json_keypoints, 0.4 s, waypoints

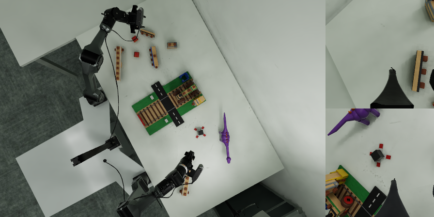R 327 -267 196, 50 5 -86, -70 -57 -44, 47. L 460 539 147, 63 -12 -77, -56 -76 -34, 47. Camera 294 -5 1331, 2 4 -100, 88 -47 0
{"right": {"points": [267.0, -273.1, 299.6, 350.8, -248.1, 210.8, 303.8, -286.2, 181.3]}, "left": {"points": [384.3, 553.7, 239.5, 441.0, 513.5, 136.0, 478.4, 564.3, 158.4]}}

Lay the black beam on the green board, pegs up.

{"right": {"points": [266.3, -273.3, 300.3, 349.8, -248.3, 211.2, 302.8, -286.5, 181.9]}, "left": {"points": [366.7, 582.0, 211.0, 410.0, 535.0, 103.9, 452.4, 584.7, 120.5]}}
